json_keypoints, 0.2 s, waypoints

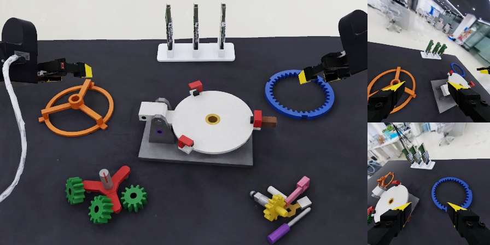R 697 -276 157, 44 44 -79, 34 -89 -31, 72. L 708 240 193, 55 -53 -65, -36 -85 39, 85. Camera 128 17 686, 66 0 -75, -4 -100 -3
{"right": {"points": [644.9, -328.1, 251.7, 681.8, -234.7, 171.4, 712.9, -316.9, 143.2]}, "left": {"points": [642.3, 303.9, 270.5, 689.1, 195.8, 213.3, 727.0, 284.4, 172.7]}}

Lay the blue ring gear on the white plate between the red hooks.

{"right": {"points": [680.7, -300.1, 242.5, 707.9, -223.8, 145.7, 734.7, -295.4, 128.5]}}
